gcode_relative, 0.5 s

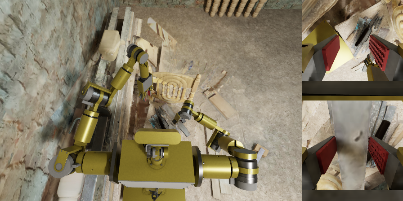R 423 -177 181, 11 7 -99, -56 83 0, 48. L 453 67 490, -3 -3 -100, 79 -61 -1, 46. Camera -151 12 1445, 52 2 -86, 3 -100 -1

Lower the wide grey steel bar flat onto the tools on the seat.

T1 G91 G1 X11.1 Y-48.8 Z-108.7 A-1.5 B1.8 C-10.9 S29.9
T2 G91 G1 X-0.2 Y-0.4 Z0.0 A0.0 B0.4 C0.0 S45.3
